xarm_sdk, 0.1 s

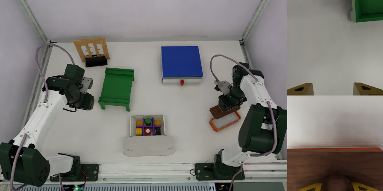R 262 -361 85, 1 0 -100, 40 -92 0, 20. L 249 257 154, 25 -5 -97, -18 -98 0, 30. Camera -168 6 954, 50 0 -87, -1 -100 -1
right.set_servo_cartesian([262.0, -361.1, 85.1, 179.9, -0.4, 23.7])
right.set_gripper_position(180)
left.set_servo_cartesian([249.4, 256.9, 153.7, -180.0, -14.9, -10.1])
left.set_gripper_position(278)

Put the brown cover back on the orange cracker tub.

right.set_servo_cartesian([236.0, -368.4, 87.9, 179.6, 0.0, 24.7])
right.set_gripper_position(123)
left.set_servo_cartesian([249.4, 256.9, 153.9, -180.0, -15.0, -10.2])
left.set_gripper_position(280)
